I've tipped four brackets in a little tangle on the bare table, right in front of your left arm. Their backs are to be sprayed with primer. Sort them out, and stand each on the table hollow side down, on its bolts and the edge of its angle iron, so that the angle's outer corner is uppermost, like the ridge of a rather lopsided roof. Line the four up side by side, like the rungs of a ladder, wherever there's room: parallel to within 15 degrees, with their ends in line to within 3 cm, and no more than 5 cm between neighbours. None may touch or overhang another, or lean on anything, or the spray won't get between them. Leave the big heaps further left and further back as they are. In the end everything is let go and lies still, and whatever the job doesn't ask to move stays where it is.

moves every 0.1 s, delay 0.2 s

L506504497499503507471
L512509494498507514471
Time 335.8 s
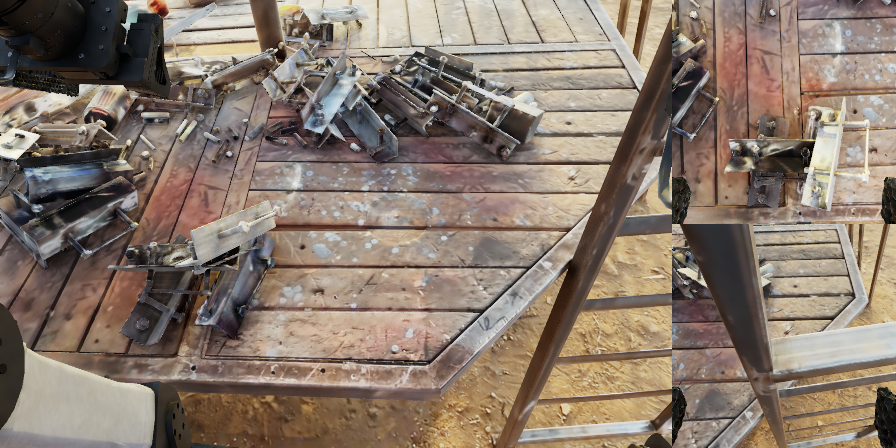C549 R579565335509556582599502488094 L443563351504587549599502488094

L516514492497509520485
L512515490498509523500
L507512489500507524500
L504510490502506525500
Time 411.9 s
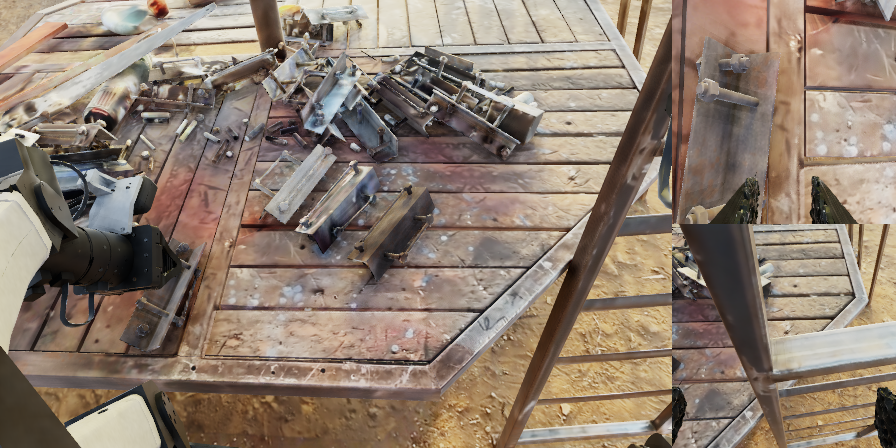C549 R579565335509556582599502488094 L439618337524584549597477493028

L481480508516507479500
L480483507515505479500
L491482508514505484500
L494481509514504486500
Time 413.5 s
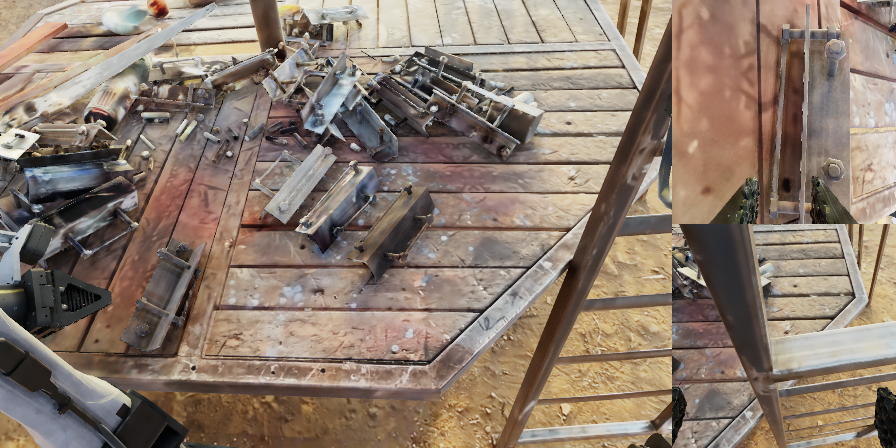C549 R579565335509556582599502488094 L416627332557565550578439489028

L503480512508497492500
L504480512508496492500
L504480511508496492500
L504482511508496493500
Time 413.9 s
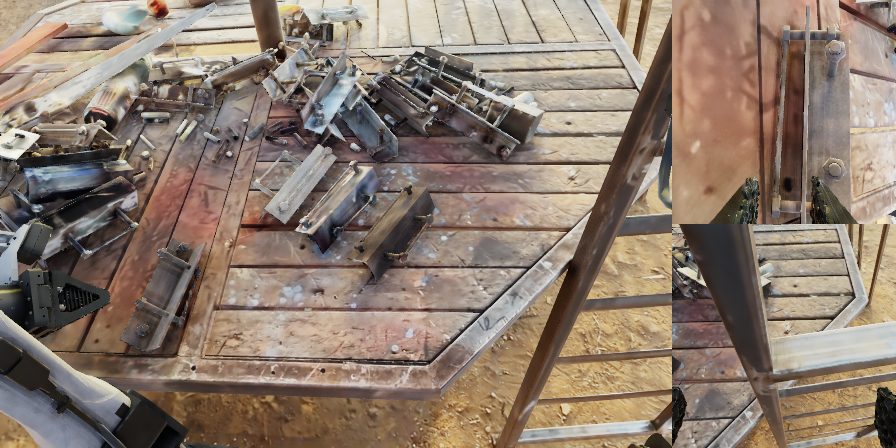C549 R579565335509556582599502488094 L416626332558564550578438489028

L503486509507497495500
L502490507505497496500
L500493505504498498500
L499496504
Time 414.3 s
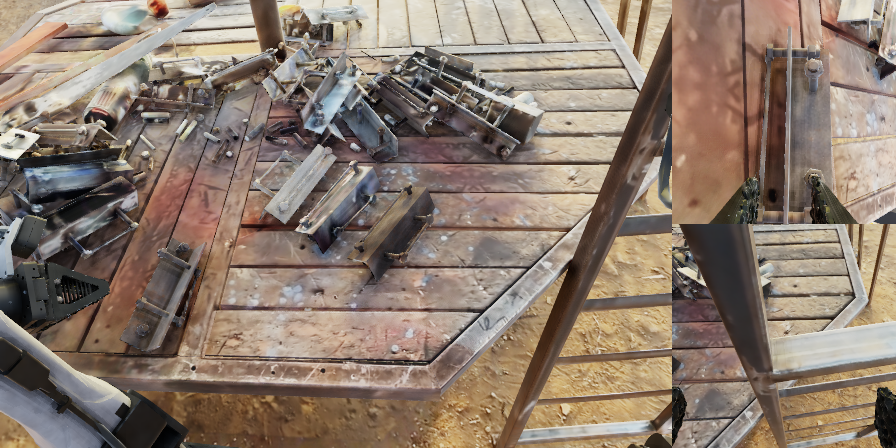C549 R579565335509556582599502488094 L417623333560560553575436488028

L499498502
hold
hold
hold
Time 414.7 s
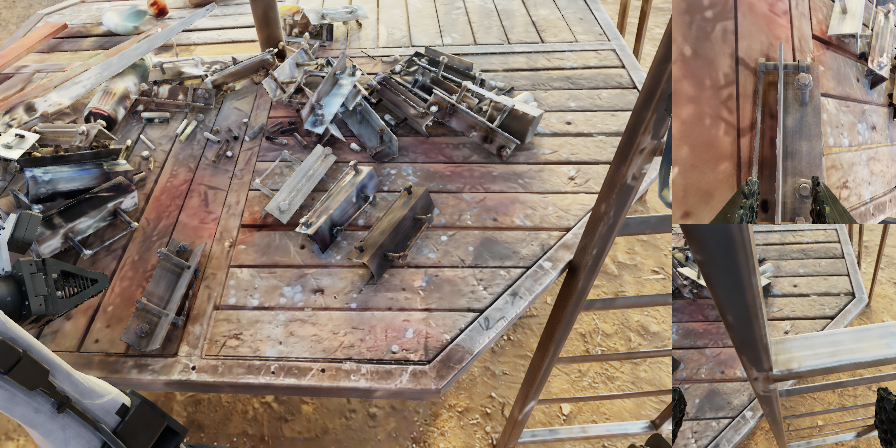C549 R579565335509556582599502488094 L417622335560556556574434487028

L507510508500501500500
L514517515
L518523519500501499500
L517522516
L511520515
L509518513500497499500
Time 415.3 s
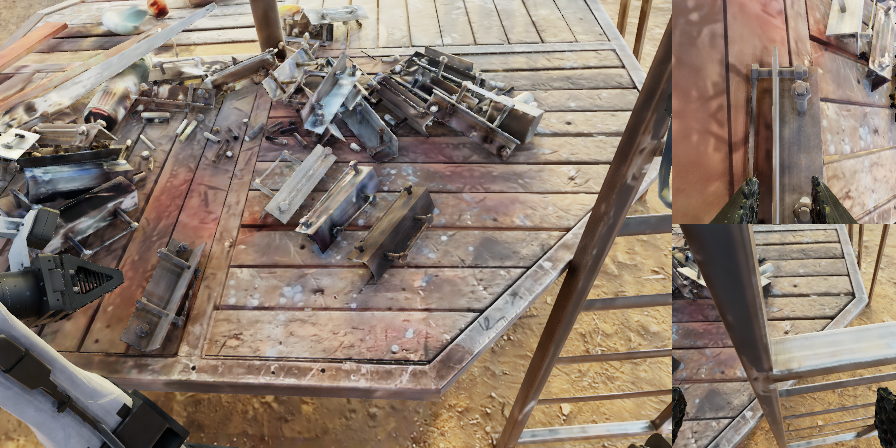C549 R579565335509556582599502488094 L421624338562556555573434484028

L511518512
L510517510
L507514509
L506513507
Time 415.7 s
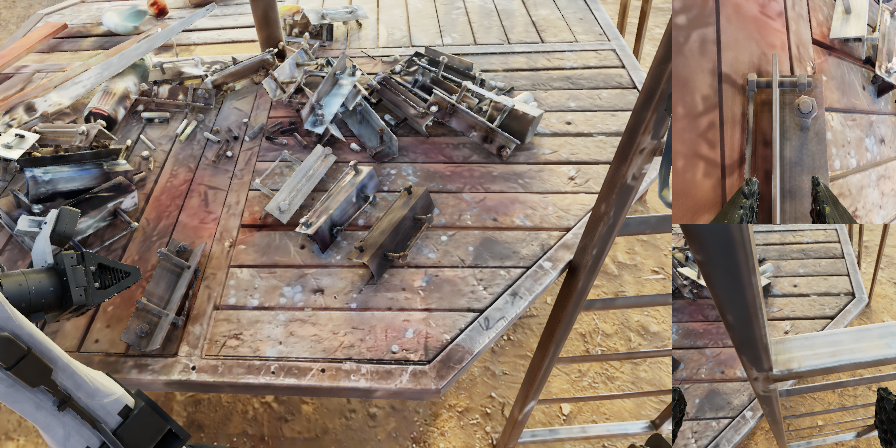C549 R579565335509556582599502488094 L424627341562556555573434484028

L507514506
L509514505
L509514505
L507512505
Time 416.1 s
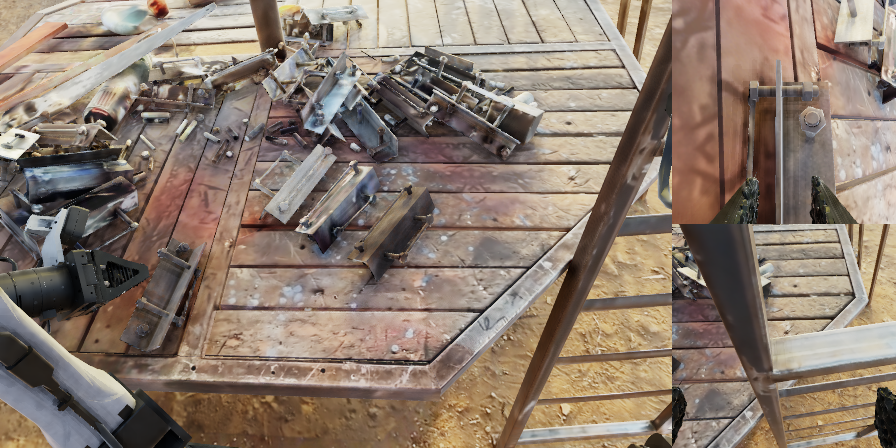C549 R579565335509556582599502488094 L425629343562555556573434485028

L505510504
L504509503
L504509501
L505508500
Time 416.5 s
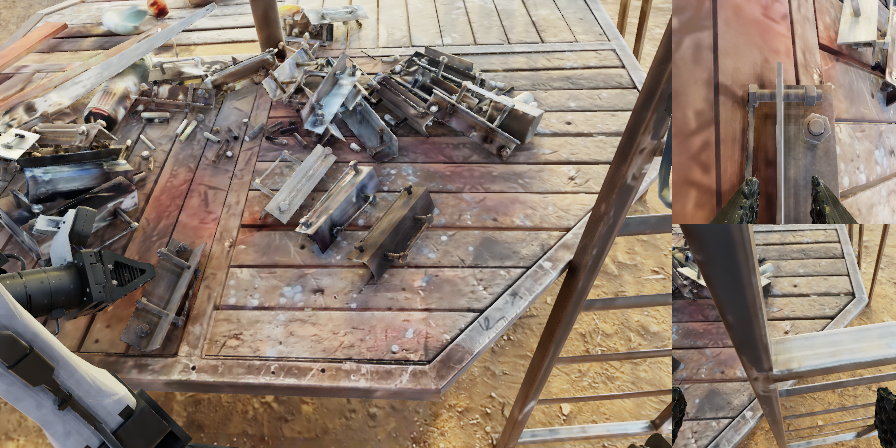C549 R579565335509556582599502488094 L426631344561556556573434485028

L505508500
L505508500
L503506501
L501504501
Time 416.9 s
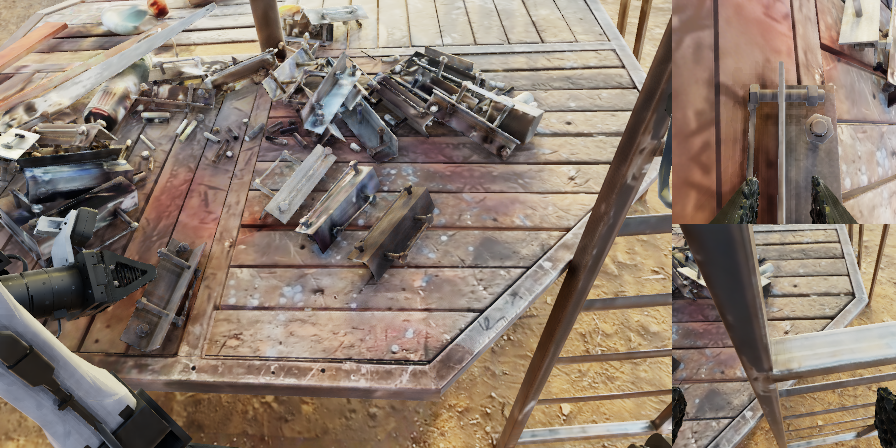C549 R579565335509556582599502488094 L427631344561555556573434486028

L500502501
hold
hold
hold
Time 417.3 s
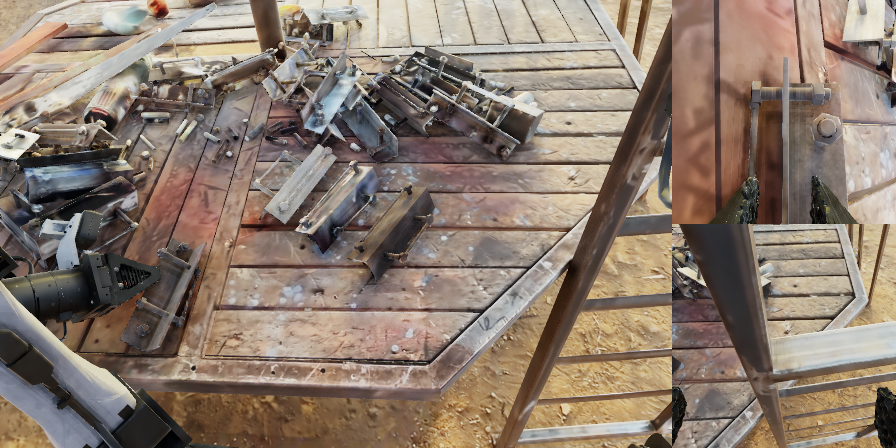C549 R579565335509556582599502488094 L427633345561555556573433486028

hold
L500500500499500500471
L500500500499500500471
L500500500500500500490
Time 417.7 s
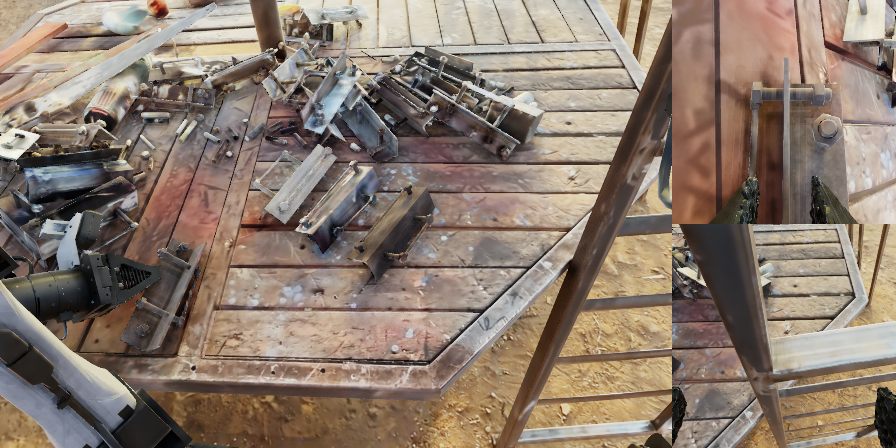C549 R579565335509556582599502488094 L427633345561555556573433486019

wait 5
L500495499
L500490500
L500482499
L500474499
L500460499
L500447501
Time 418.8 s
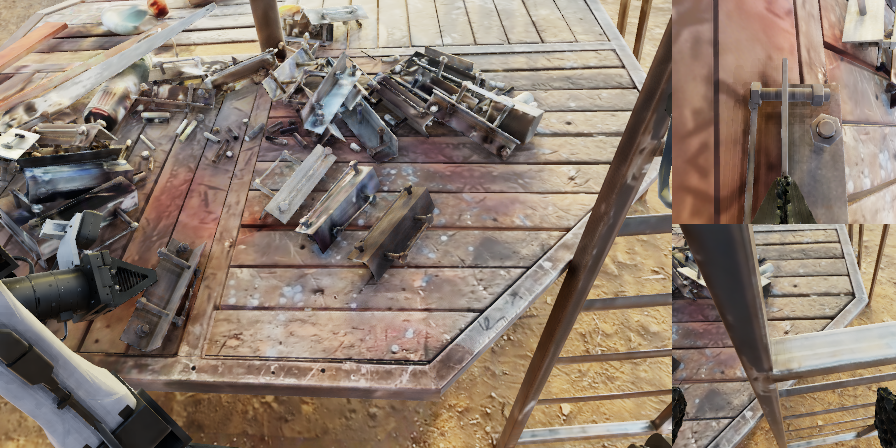C549 R579565335509556582599502488094 L428633345561556556573433487003

L499452503
L502463502
L505476499500500496498
L505480499500500496498
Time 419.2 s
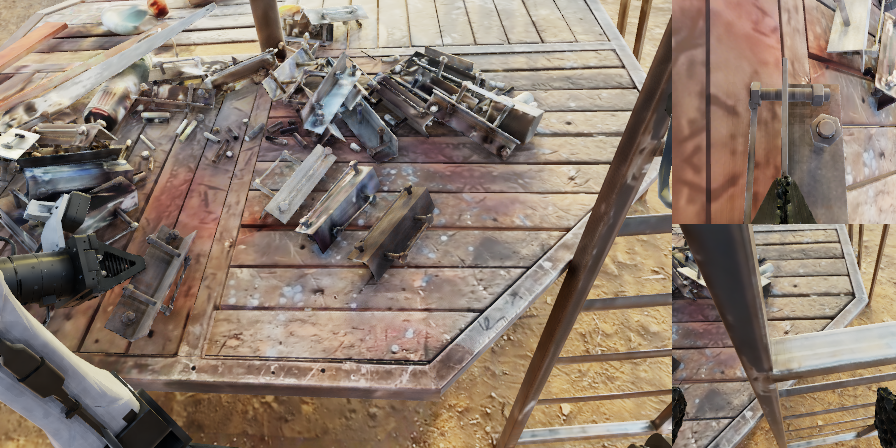C549 R579565335509556582599502488094 L426625345559558556575436486003

L503481500501500497498
L502481501
L501483502
L501486502
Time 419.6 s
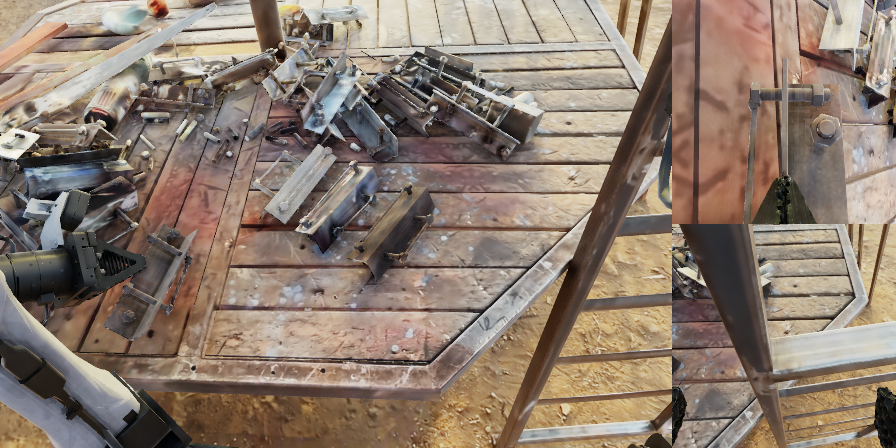C549 R579565335509556582599502488094 L427623344561558554574434488003

L502491501
L502495501
L501497501
L500497502
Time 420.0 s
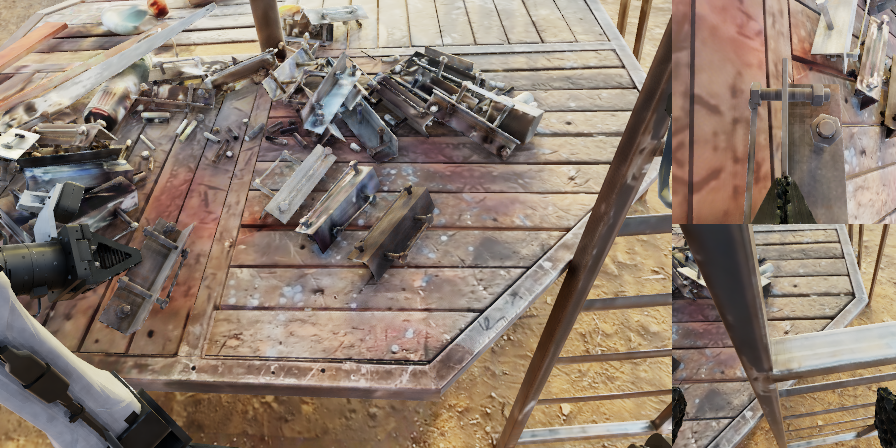C549 R579565335509556582599502488094 L427620344561557554574434487003

L500498502
L499499502
hold
hold
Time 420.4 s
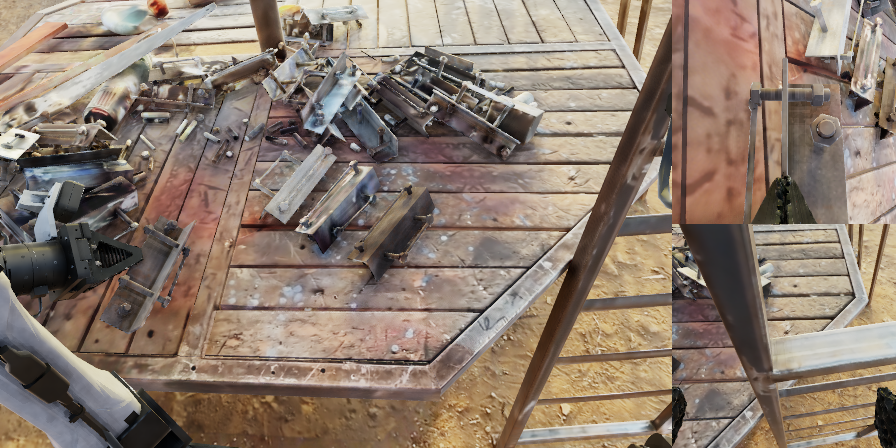C549 R579565335509556582599502488094 L428619344562556555573433487003

hold
L513498501504501508498
L528496502507502515498
L540495501509502520498
L542498501507500521498
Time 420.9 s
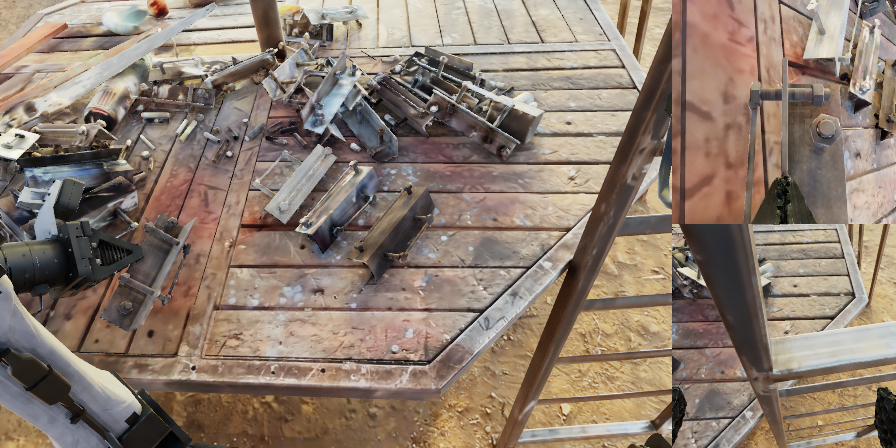C549 R579565335509556582599502488094 L429618345561556556575436483003

L519506504503496516498
L512505509503494518498
L511502512505493520498
L507503512506494519498
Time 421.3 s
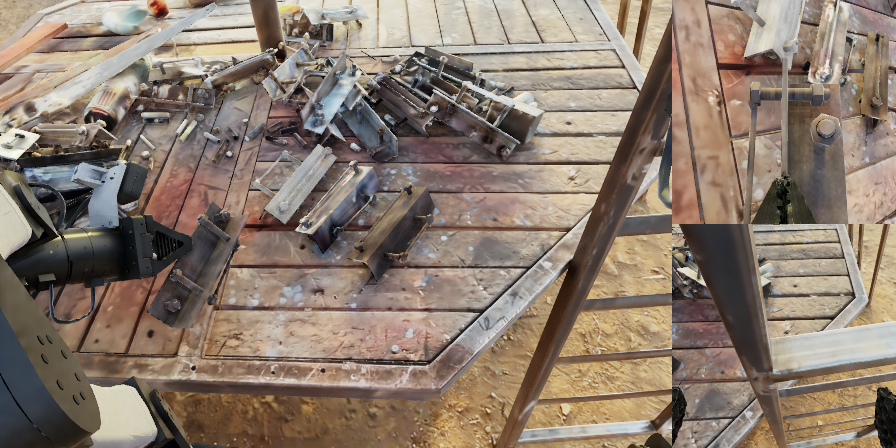C549 R579565335509556582599502488094 L447613343557560557582450471003

L510496513508493520498
L508494518509491522498
L503495519509490521498
L505489522513490521498
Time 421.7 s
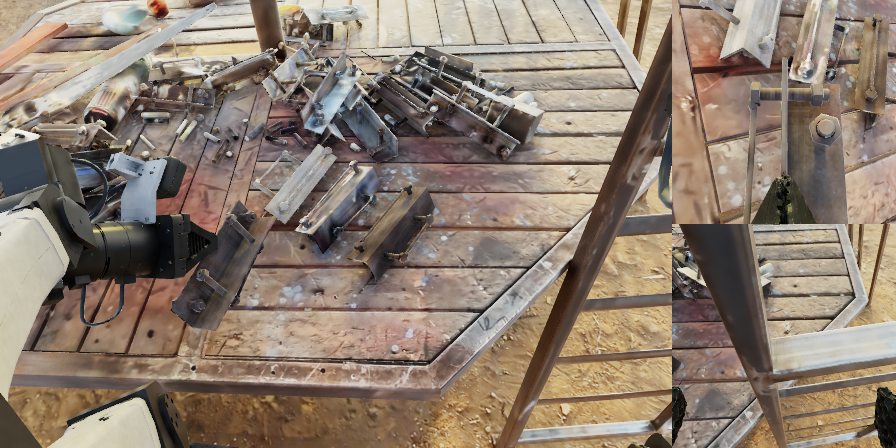C549 R579565335509556582599502488094 L457611341550566556586463465003

L504486526515487523498
L500486528515487522498
L504478532519487521498
L504471538523484522498
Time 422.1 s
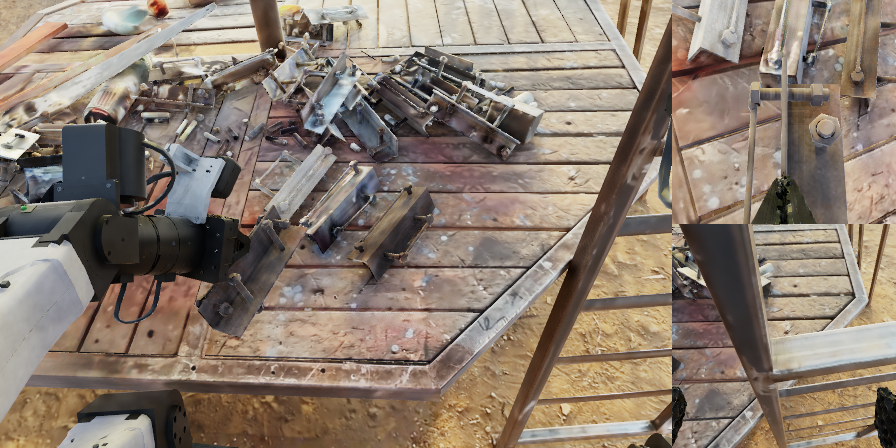C549 R579565335509556582599502488094 L468611338544573553588479456003

L500467540524484519498
L508459543528485518498
L510456547530483518498
L507459546529483515498
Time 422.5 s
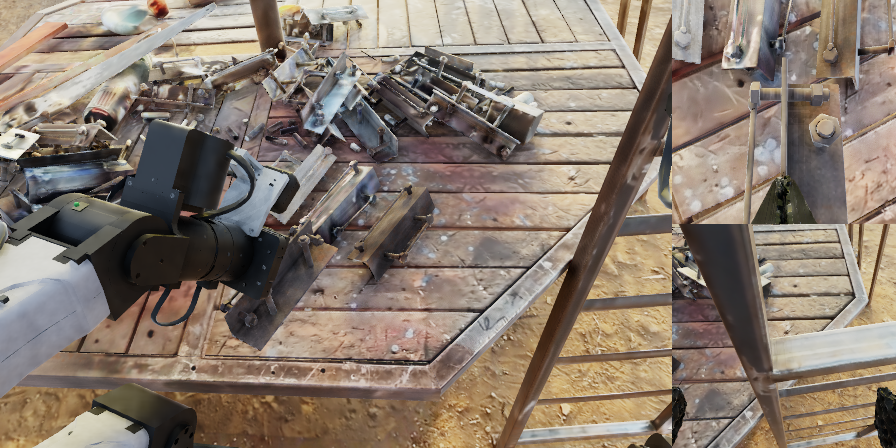C549 R579565335509556582599502488094 L476611335534578553586497449003

L515457545530484513498
L517454546532483514498
L514454545531484510498
L521454542532486510498
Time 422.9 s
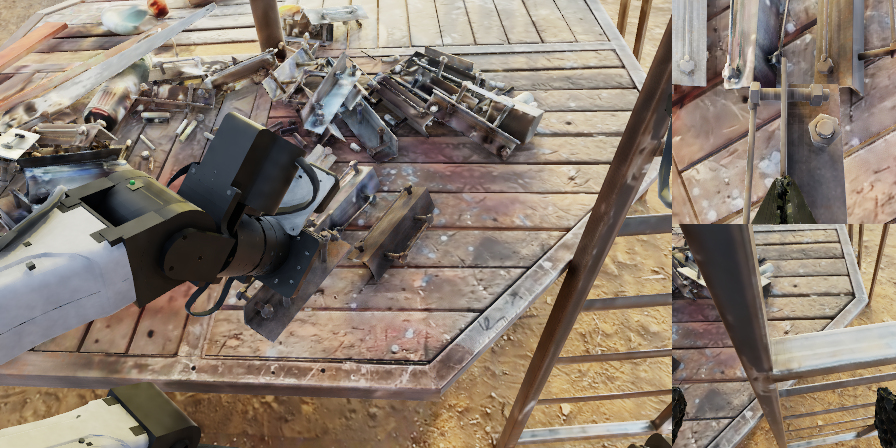C549 R579565335509556582599502488094 L482610337520579558582518446003

L523455541533485511498
L531457541535486516498
L538458537535489516498
L535460536536488516498
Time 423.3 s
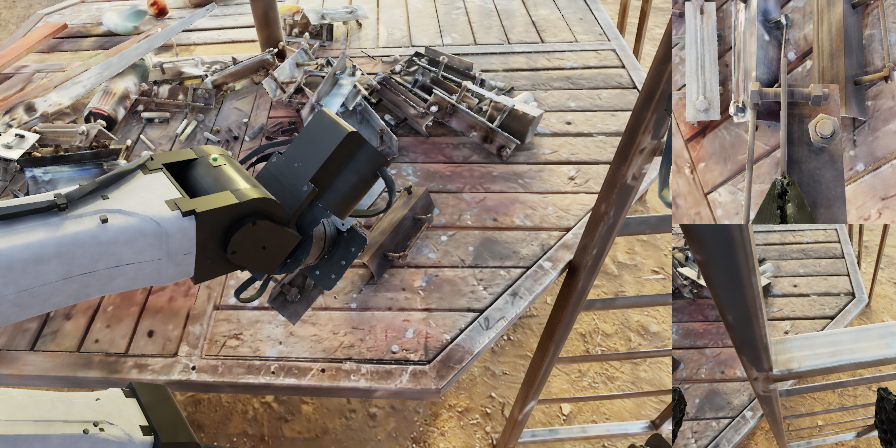C549 R579565335509556582599502488094 L492607339510575565574537445003

L533462535537488517498
L533466533537489518498
L533470530536490518498
L532474528536492519498
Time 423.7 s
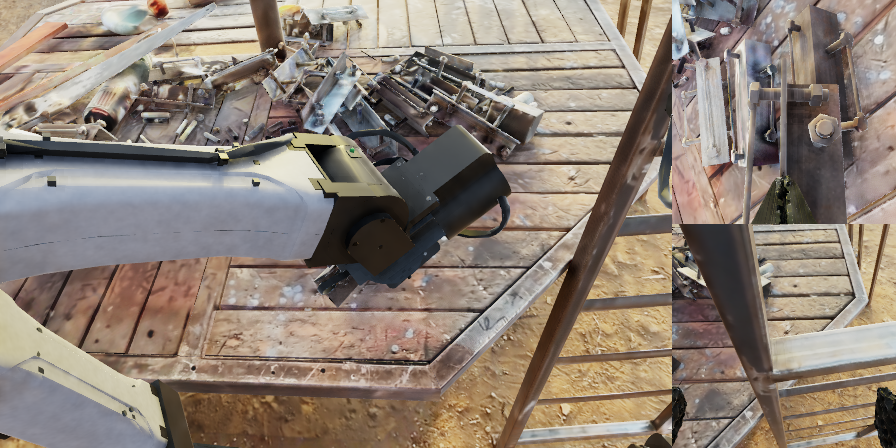C549 R579565335509556582599502488094 L508606342501567574561558446003

L532477526536493520498
L519474524534493515498
L519477523534493516498
L521480522535494517498
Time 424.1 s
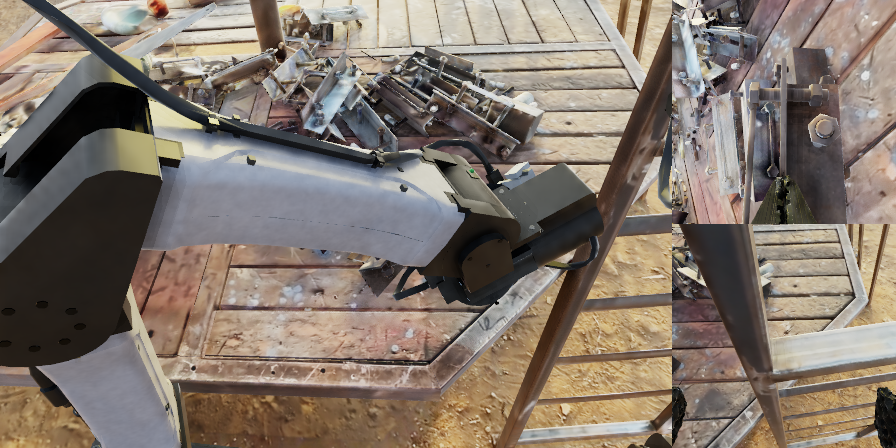C549 R579565335509556582599502488094 L521609345493558581547574451003

L522479522534494515498
L522486518533496516498
L520488517533496515498
L522487518534496514498
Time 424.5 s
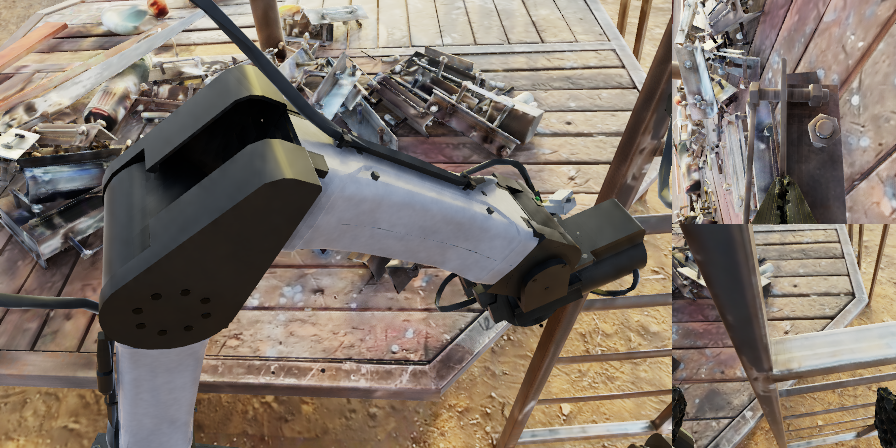C549 R579565335509556582599502488094 L529614346488550586534583456003

L516481516532496509498
L509481514530496506498
L504479514530495504498
L503482514529494503498
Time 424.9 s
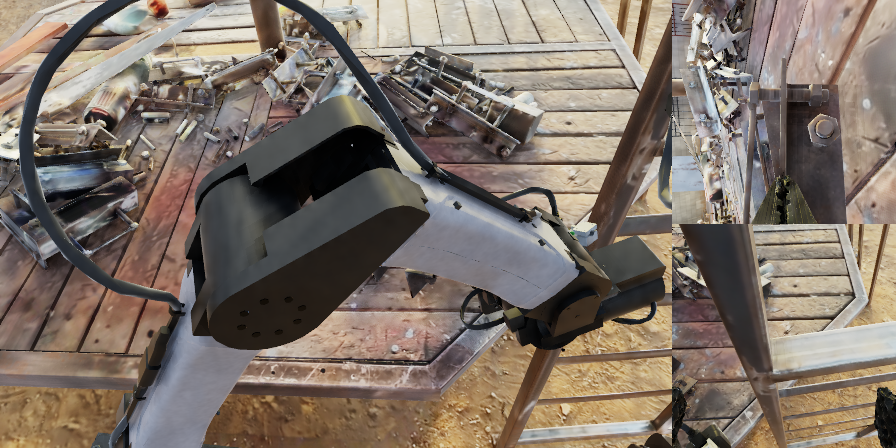C549 R579565335509556582599502488094 L535621347485544589521589459003

L501485513528494503498
L501483512528494502498
L500479512527495501498
L499482512526494501498
